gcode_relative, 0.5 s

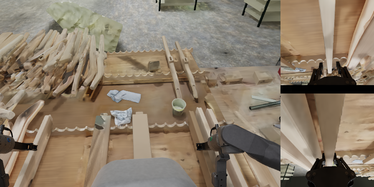R 402 -259 98, 47 0 -88, 0 100 -1, 21. L 405 448 133, 48 0 -88, -1 100 0, 41. Camera -45 20 790, 76 -3 -65, -4 -100 0

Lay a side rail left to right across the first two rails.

T1 G91 G1 X30.5 Y70.7 Z39.4 A-9.7 B-2.1 C18.5 S0.0
T2 G91 G1 X0.0 Y0.0 Z0.0 A0.0 B0.0 C0.0 S40.0
